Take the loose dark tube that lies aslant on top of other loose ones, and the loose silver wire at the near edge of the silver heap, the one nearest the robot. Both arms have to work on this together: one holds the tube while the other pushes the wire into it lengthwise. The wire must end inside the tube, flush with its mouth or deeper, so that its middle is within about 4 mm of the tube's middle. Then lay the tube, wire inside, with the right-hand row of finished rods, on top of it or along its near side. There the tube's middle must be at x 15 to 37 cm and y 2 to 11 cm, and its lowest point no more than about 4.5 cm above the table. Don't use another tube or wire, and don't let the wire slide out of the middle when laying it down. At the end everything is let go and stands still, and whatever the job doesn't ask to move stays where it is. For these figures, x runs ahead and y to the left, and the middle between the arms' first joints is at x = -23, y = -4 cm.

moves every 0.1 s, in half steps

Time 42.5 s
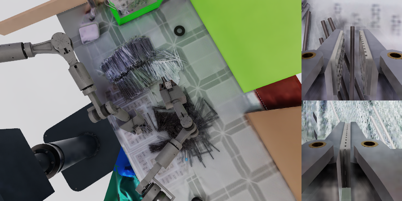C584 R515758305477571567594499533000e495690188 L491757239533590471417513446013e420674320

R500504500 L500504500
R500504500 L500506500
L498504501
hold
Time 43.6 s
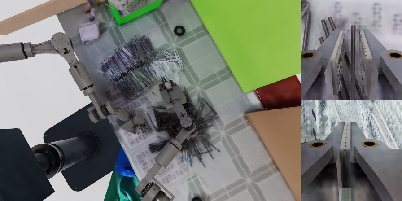C584 R515759305477571567594499533000e495690189 L491758239533590471417513446013e419674320

hold
hold
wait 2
R500502500 L500502500
R500504500 L500504500
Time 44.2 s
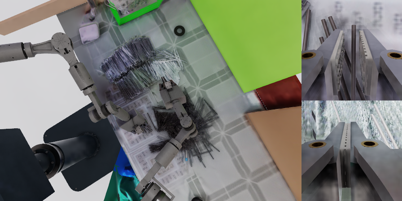C584 R515759305477571567595500533000e495690189 L491758239533590471417514446013e419674320

R502506499 L500506500
hold
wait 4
L500502500
L500504500
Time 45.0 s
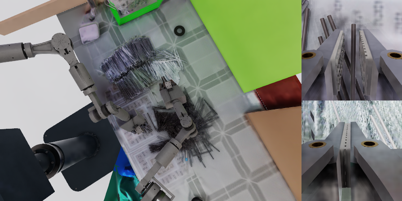C584 R515759306477571567595499533000e495690189 L491759239533590471417513446013e419674320

L500504500
hold
hold
hold
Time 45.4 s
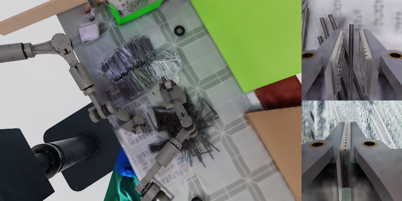C584 R515759306477571567595499533000e495690189 L491759239533590471417513446013e419675320

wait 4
L500502500
L500504500
L500506500
hold
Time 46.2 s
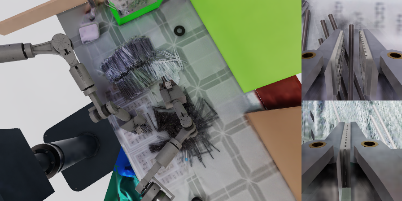C584 R515759306477571567595499533000e495690189 L492760239534589471417514446013e419675320

hold
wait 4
R501500502
R505500503
R505502503
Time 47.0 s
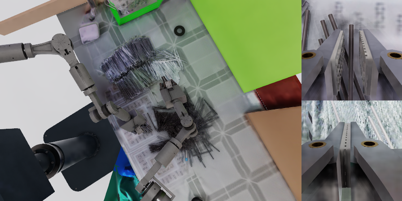C584 R515759306477571567594499533000e495689190 L492760239534589471417514446013e419675320

R506500501
R503500498
R505500496
R505502496
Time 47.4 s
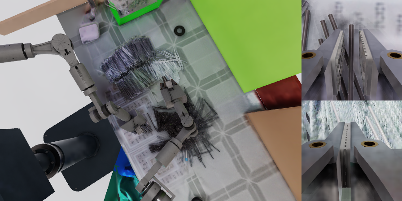C584 R516759306477570567595499533000e495688190 L492760239534589471417514446013e419675320

R505500496
R503500498
R505500496
R502500496
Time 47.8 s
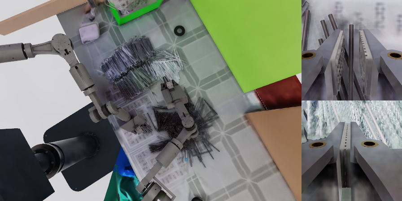C584 R517759306478570568595499533000e496689190 L492760239534589471417514446013e419675320

R503502495
R505502496
R505500496
hold
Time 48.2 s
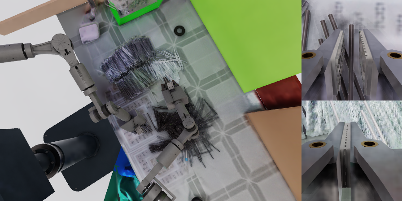C584 R518759305478570568595499533000e496689189 L492760239534589471417514446013e419675320

hold
hold
hold
R503504498 L498500501500500500494
R505506493 L498500501500500500494
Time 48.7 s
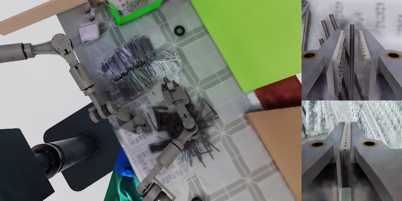C584 R518759305477570568595499533000e496689189 L492760239534589471417514446009e419675320

R508504488
R513502484
R515502483
R513504482
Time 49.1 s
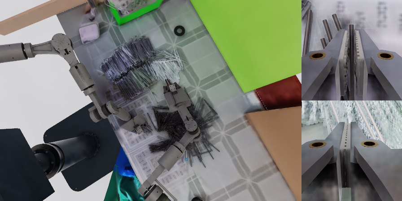C584 R520759302478570568595499532000e497690187 L492760239534589471417514446006e419675320

R507492489 L500496500
R502482496 L500494500e507482502
R502484499 L500494500e507482502
R505490496 L501488502
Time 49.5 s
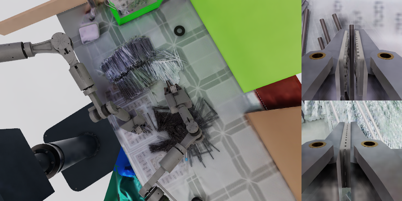C584 R521757300477571567595499533000e498691185 L491759239533590471417514446006e420673320

R508492491 L503484500
R510496487500498500517 L503484500500500500495
R510500487500498500517 L502488499500500500495
R510500490500498500516 L502490499
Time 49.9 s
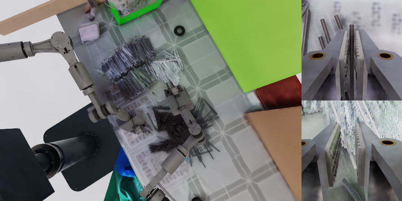C584 R523757298477571567594499534014e500691183 L491758239533590471417513446005e420672321

R508500491500498500505 L502490499
R507500489 L503490500
R507500492 L503492500
R508498494 L501492502
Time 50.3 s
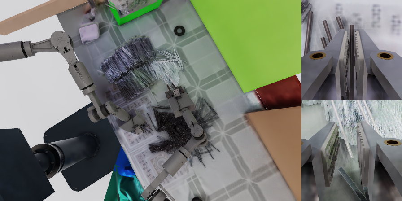C584 R524757296476571566594499534016e500691183 L491756239533590471417513446005e420671321

R505500493 L500492500
R503500495 L502494499
L502494499e504484502
R502502499 L502492499e505482503
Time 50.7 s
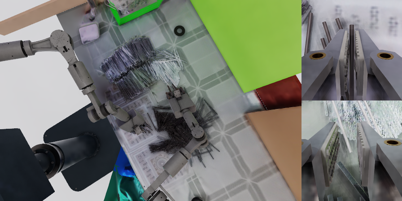C584 R525757295476571566594499534016e501692182 L491755239533590471417513446005e421669321

L504490502
L503492500
R500500500 L502492499
R500502500 L500492500
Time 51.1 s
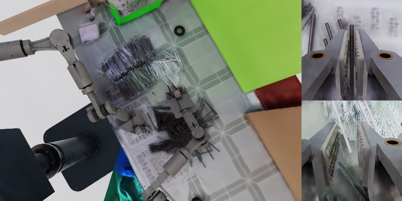C584 R525757295476571566594499535016e501692182 L491754239533590471417513446005e421668321

L502492499
L503494500
R500502500 L503494500
L500492500
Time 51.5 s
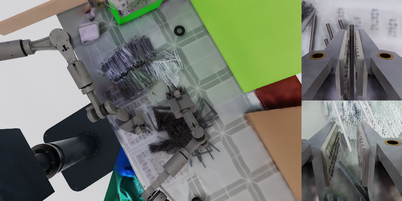C584 R525757295476571566594499535016e501692182 L491753239533590471417513446005e421667321

R500502500500498500500 L500492500
L503494500
R500504500 L503492500
L502494499
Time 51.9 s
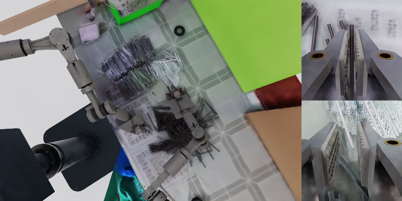C584 R525759294475571566594500535016e501691182 L491752239533590471417513446005e422667322

L502496499
Le502488503
Le502488503
L501498502
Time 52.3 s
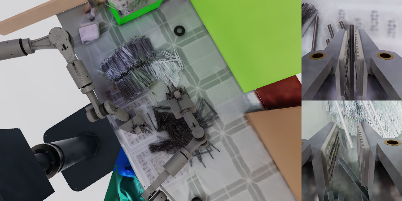C584 R525759294475571566594500535016e501691182 L491752239533590471417513446005e422665322

L502498499
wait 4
R498502501
R497502502
R497502502
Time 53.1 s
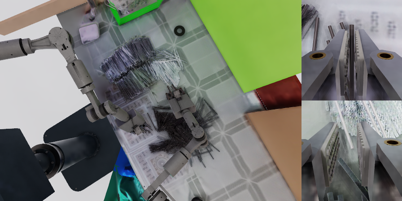C584 R524759294475571566594500535016e501691182 L491752239533590471417513446005e422665322

R498504504
R498504504
R497502502
R498502501
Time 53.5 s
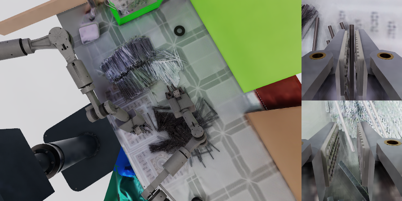C584 R524759295475571566594500535016e501691183 L491752239533590471417513446005e422665322

R498504501
R498504501
R498506501
R498504501
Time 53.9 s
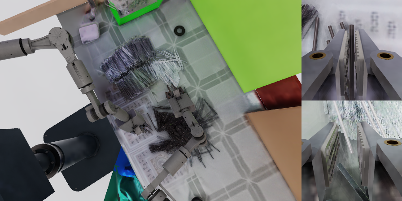C584 R524759296475571566594499535016e500690183 L491752239533590471417513446005e422665322

R498504501
R500506500
hold
hold
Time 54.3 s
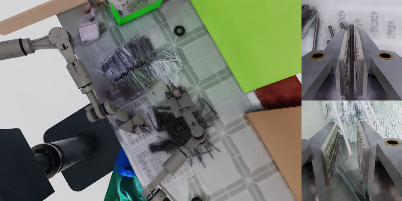C584 R524759296475570567594499535016e500690184 L491752239533590471417513446005e422665322

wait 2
R497494502
R495488504
R495494504
R497498505
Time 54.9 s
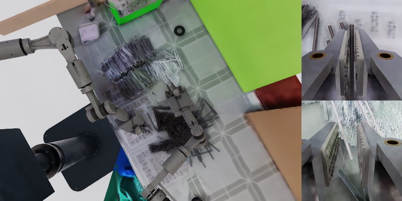C584 R524758297476571566594499535016e500690184 L491752239533590471417513446005e422665322

R495500507
R497500505
R495498504
R497500502
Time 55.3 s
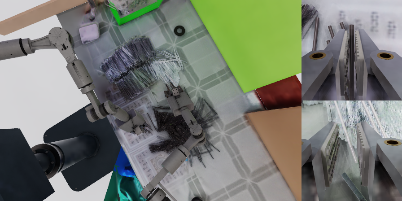C584 R522759297475571566594500535016e500690185 L491752239533590471417513446005e422665322

R497500502
R497500505
R498502504
R497504502
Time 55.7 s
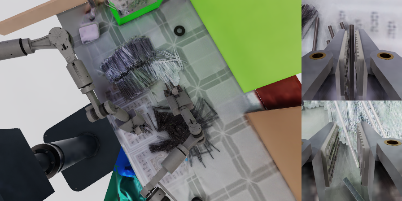C584 R522759298475571566594500535016e499690185 L491752239533590471417513446005e422665322

R498504501
R498504501
R498504501
R500506500
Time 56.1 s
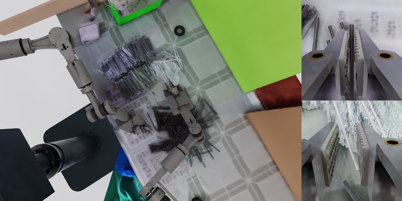C584 R522759298475571566594499535016e499689186 L491752239533590471417513446005e422665322

R500504500
hold
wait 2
R500498497
R503494495
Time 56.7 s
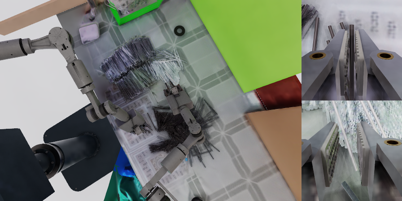C584 R522759298476571567594499535016e499689186 L491752239533590471417513446005e422665322

R507496492
R508498491
R507500492
R507502492
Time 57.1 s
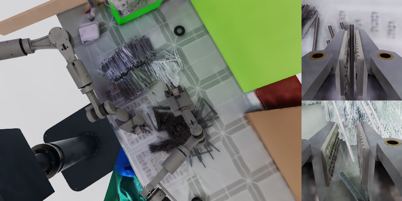C584 R523759297476571566594499535016e500690184 L491752239533590471417513446005e422665322

R503500495
R502502496
R502504496
R503506498
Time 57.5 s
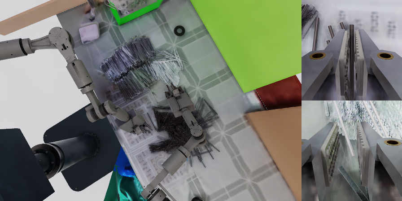C584 R524759296476571566594499535016e500690184 L491752239533590471417513446005e422665322

R503506498
hold
R499502498500498500500
R498500497
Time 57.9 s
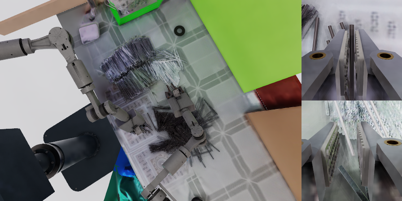C584 R524759296475570566593499536016e500690184 L491752239533590471417513446005e422665322

R496500495500496500500
R496502495
R498500497500496500500
R496500498
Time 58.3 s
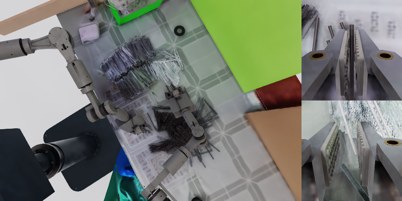C584 R523759295474570566592499538016e501689184 L491752239533590471417513446005e422665322

R496500498500496500500
R496502498
R496502498498496501500
R495500497
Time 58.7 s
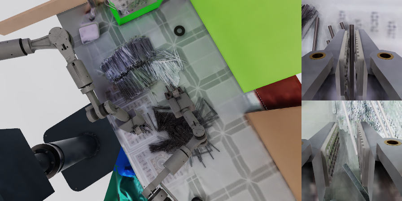C584 R522759295472571565591499541016e501688185 L491752239533590471417513446005e422665322

Re500500500
hold
hold
hold
R502500499500500500496 L495494509501500502496
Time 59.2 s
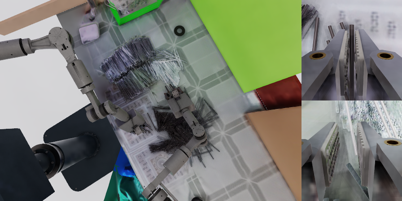C584 R522759295471571565591499541016e501688185 L491752239533590471417513446005e422665322

R500500500 L491486517504500505496
R501500502 L491482520504500505496
R500502500 L492478519504500505496
L496488514
